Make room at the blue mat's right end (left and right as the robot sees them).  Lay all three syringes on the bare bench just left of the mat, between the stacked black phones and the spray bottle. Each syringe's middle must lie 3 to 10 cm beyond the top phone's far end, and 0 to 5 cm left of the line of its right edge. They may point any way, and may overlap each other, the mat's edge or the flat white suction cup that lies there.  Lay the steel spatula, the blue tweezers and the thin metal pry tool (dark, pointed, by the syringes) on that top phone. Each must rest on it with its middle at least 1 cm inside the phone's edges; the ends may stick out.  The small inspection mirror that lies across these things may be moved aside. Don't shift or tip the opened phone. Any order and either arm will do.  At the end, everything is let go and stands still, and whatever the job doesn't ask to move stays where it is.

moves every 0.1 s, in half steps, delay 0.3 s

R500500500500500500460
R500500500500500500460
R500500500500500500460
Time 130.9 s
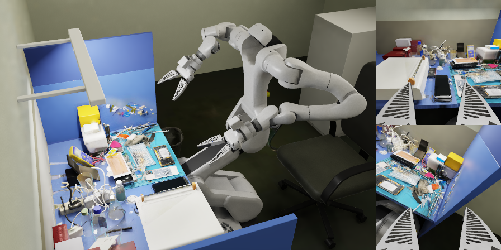C535 R469759703431566470437466570119e555722796 L517770581414539468466501594119e671710594

R500500500500500500460
R500500500500500500460
R500500500500500500475
R500500500500500500491
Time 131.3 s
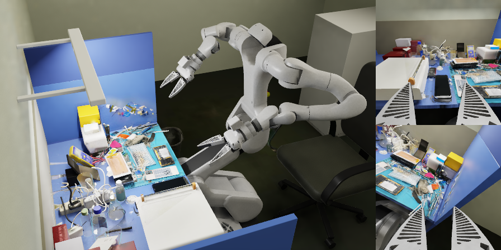C535 R469759703431566470437466570055e555722796 L517770581414539468466501594119e671710594

hold
hold
hold
hold
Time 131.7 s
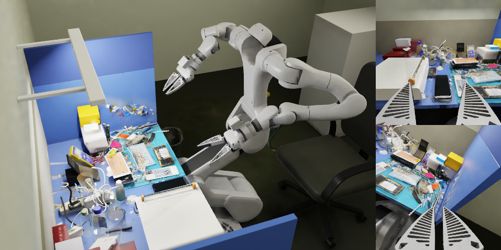C535 R469759703431566470437466570017e554723796 L517770581414539468466501594119e671710594

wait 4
R499500497e498502499
R496504494e495506496
R492508486496500499500e490514492
R486508482494500498500e485520490
R479510475493498497500e476524485
R475512471493498497500e468528482
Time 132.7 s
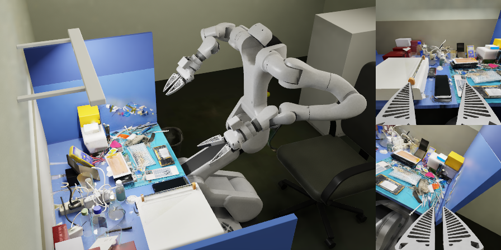C535 R469761702432566470437467570017e554723795 L517770581414539468466501594119e671710594

R474516467493498495500e461528479
R468518465495498496500e452526475
R465518463497496497500e449526472
R463520463499496497500e447524471
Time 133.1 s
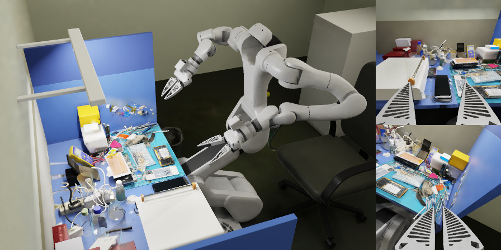C535 R467765696435568466435473571017e550728792 L517770581414539468466501594119e671710594

R463522463499496497500e445518471
R460522466503496499500e445514471
R463528467505496498500e443510470
R457524471506496500500e442504472
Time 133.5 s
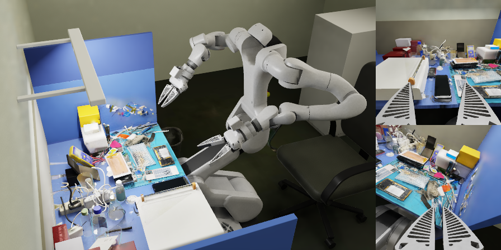C535 R463772689440571463431479570017e541734787 L517770581414539468466501594119e671710594

R457522477506496500500e447500476
R459524485509496499500e449496477
R460524492511496500500e451492477
R456520498512498502500e456490481
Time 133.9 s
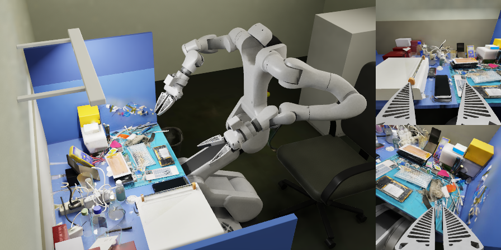C535 R458781682444574463428479567017e531736782 L517770581414539468466501594119e671710594

R460518504512498502500e461488483
R460514509511500504500e466486487
R466512511509500504500e472486489
R469506510507500503500e478488492
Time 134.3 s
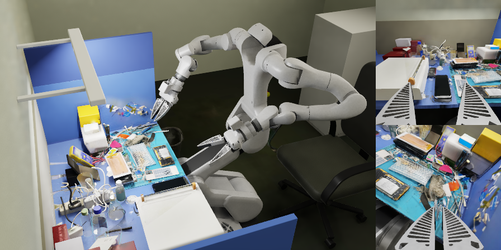C535 R453788680447578467426476563017e523735778 L517770581414539468466501594119e671710594

R478504507506500500500e481490493
R485502505e487494495
R488496504e494496498
R497500503
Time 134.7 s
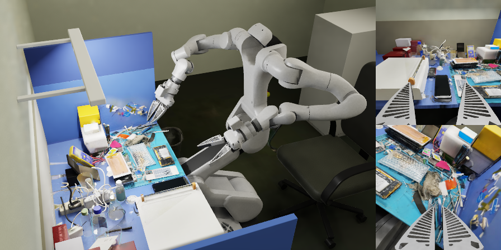C535 R448792682447580472426472561017e518733776 L517770581414539468466501594119e671710594

hold
hold
hold
hold
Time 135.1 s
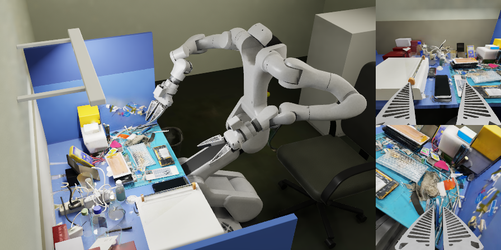C535 R447792682447580473426472561017e517733775 L517770581414539468466501594119e671710594

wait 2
R497510501
R497518503498502499500
R501526503498502495500e505486515
R502524501496502494500e503482514
R490510503
R493512502496502499500
R499516502
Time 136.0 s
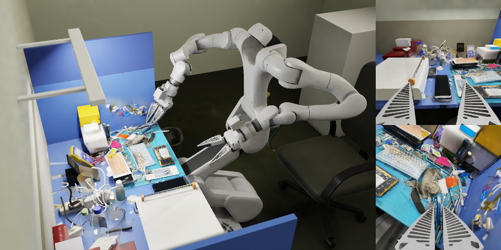C535 R447796683448581473425473561017e518732776 L517770581414539468466501594119e671710594

R499514502497502497500
R498512499
R497508501
R501508498
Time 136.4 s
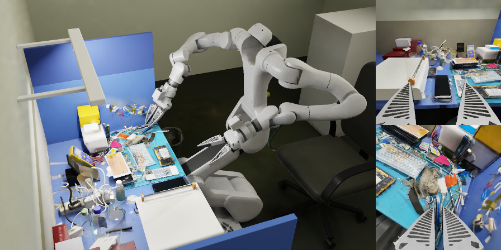C535 R446798683449581472425474562017e518731778 L517770581414539468466501594119e671710594

R501510498
R500510500
R503512499
R504510500
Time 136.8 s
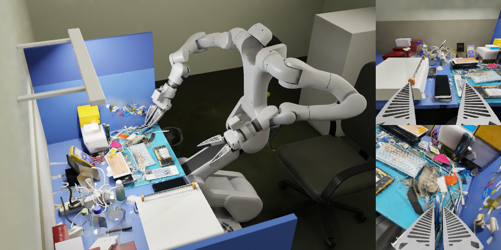C535 R445800684449581472426475562017e519731778 L517770581414539468466501594119e671710594

R504510500
R503510499
R503510499
R505508498
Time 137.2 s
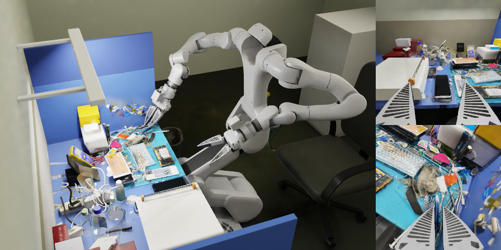C535 R444801684449581472426475562017e519731778 L517770581414539468466501594119e671710594

R505508498
R503510497
R503510497
R505510498
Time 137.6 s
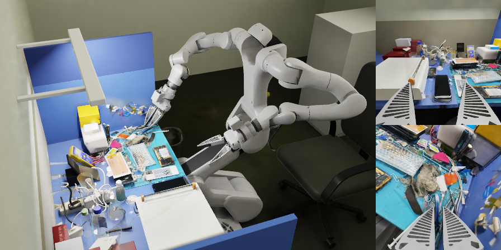C535 R444802684449581472426475562017e520731778 L517770581414539468466501594119e671710594

R505510498
R504510500e508512496
R503508499e506512496
R504508500499502497483
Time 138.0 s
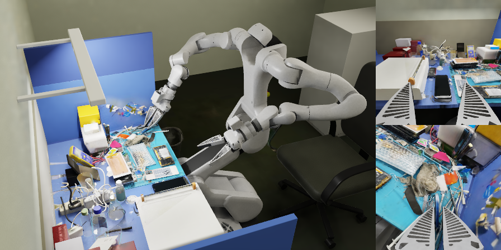C535 R444803684449581472426475562017e520732778 L517770581414539468466501594119e671710594

R503506499499502497483
R504504501
R504504500
R504504500
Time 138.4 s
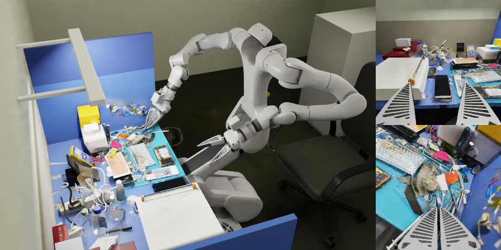C535 R444803684449581471426475563001e521733778 L517770581414539468466501594119e671710594

R504504500
R506504500
R506504500
R504504500
R504504500
R506502500
R506498500
R507498498501500498517
R504496500500500500517
R503496497498500499514
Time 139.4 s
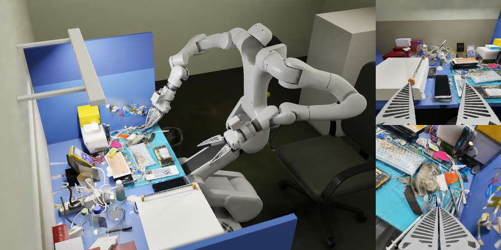C535 R444803684449581472426475563000e521733778 L517770581414539468466501594119e671710594

hold
hold
hold
hold
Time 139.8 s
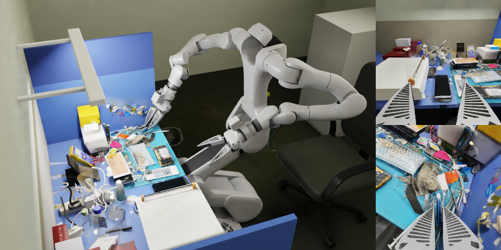C535 R445803684449581472426475563016e520733778 L517770581414539468466501594119e671710594

hold
hold
hold
hold
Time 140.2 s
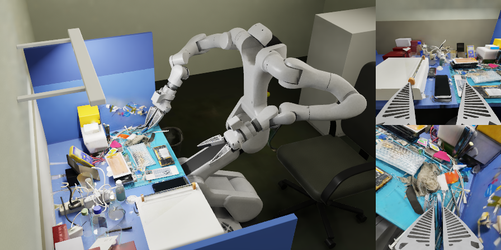C535 R445803684449581471426476563016e520733778 L517770581414539468466501594119e671710594

R499502502
R499504504
R495504507
R495502507502498501500
R496502505
R496504505
R496506505
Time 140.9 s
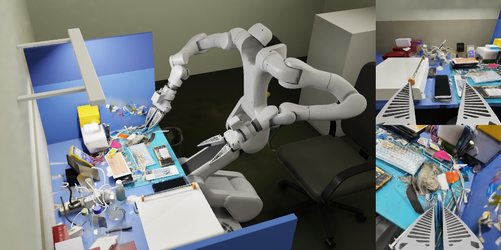C535 R445804684450581471426477563016e521733778 L517770581414539468466501594119e671710594

R499506504
R501508503
R501510503
R503512503
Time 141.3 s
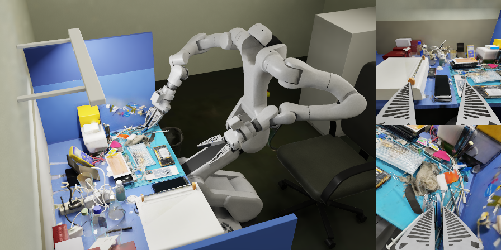C535 R444804685449581471426476562016e521732778 L517770581414539468466501594119e671710594

R504510501
R504510501500500500484
R504508501500500500484
R506508502501500498493
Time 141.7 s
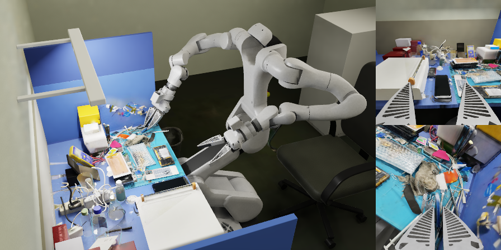C535 R444804685449581471426476562016e521732778 L517770581414539468466501594119e671710594

R506508502501500498493e504510495
R506508502501500498493e504510495
R507508503
R507508503
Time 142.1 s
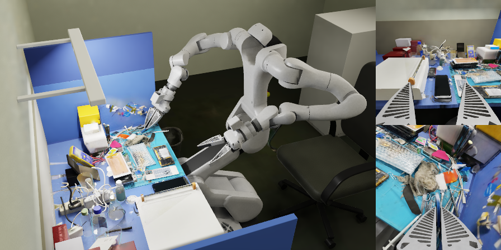C535 R443804685449581471426476563008e521733779 L517770581414539468466501594119e671710594

R507508503
R506508502
R506508502
R507508505
R507508505
R504502500503506499493
R504498495503514499493
R505492491501518498493
R507486488500518500493
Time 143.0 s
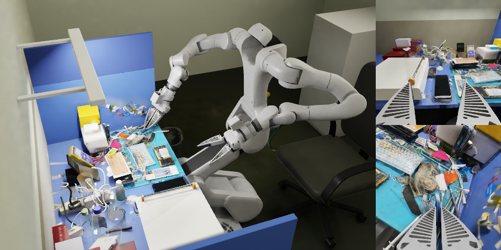C535 R443804685448581471427476564008e522734777 L517770581414539468466501594119e671710594

R502470488500510500493e469474497
R499456487e453426523
R488414481500502506493
R485408467495498509493
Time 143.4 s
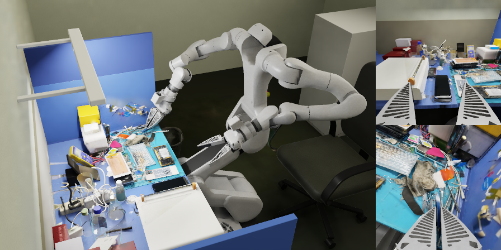C535 R446804684448582478434477571008e520738773 L517770581414539468466501594119e671710594

R473392469494502511493e436362512
R475426482500506511493e442364502
R467438490502508511493e458396499
R460438493500508513493e472424500
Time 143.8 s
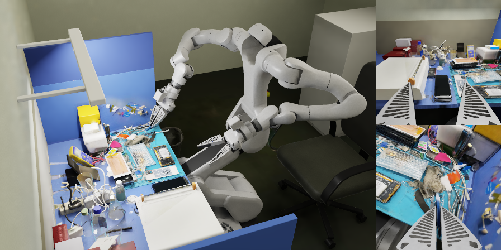C535 R451797679450584476432479570008e510722776 L517770581414539468466501594119e671710594

R458442497500506513493e487452501
R457446490498504512493e496484500
R483478494500502506493e502506501
R496494499e504510501
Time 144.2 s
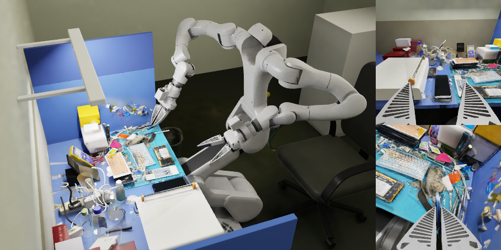C535 R451794679450584478433478571008e504709776 L517770581414539468466501594119e671710594

R494494498e504512501
R494494498e504512501
R496496499e506514502
Re506514502
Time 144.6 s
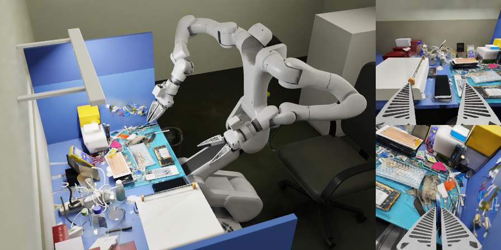C535 R448789678447582478434477572008e503706776 L517770581414539468466501594119e671710594

Re506514502
Re506514502
Re506514502
R498502495500500500493e495500496
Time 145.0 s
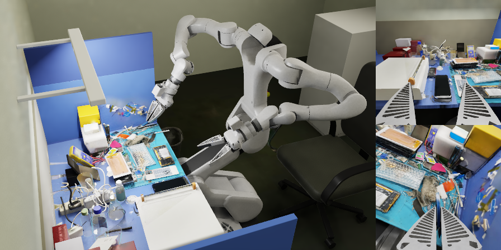C535 R447789678446581478435476572008e503705776 L517770581414539468466501594119e671710594

R495506479499498497493e485502484
R491510456499496497493e470506467
R493516429498494495493e456508447
R496522402496492492493e446512428
R500524380495490492493e441514412
R508524360493490491493e443516397
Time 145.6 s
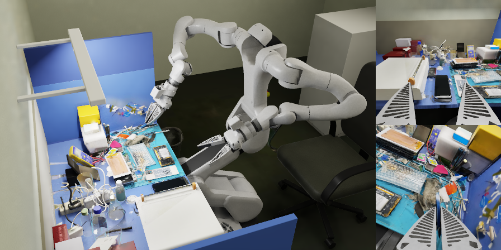C535 R446790672447582477433477571008e499706771 L517770581414539468466501594119e671710594

R521524343493490491493e448516382
R533520327491488490493e456516368
R549516318492486488493e469516362
R563510314490488488493e481514356
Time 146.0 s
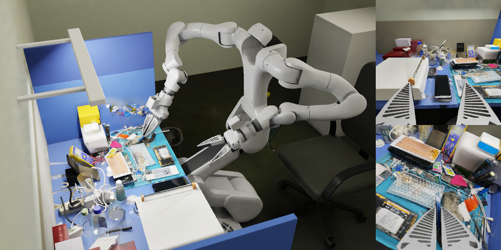C535 R445795649453583472429483568008e488708754 L517770581414539468466501594119e671710594

R580504314489488489493e496514357
R592500323489488489493e509512362
R601498335490490488493e521510371
R601492350492490488493e528508385
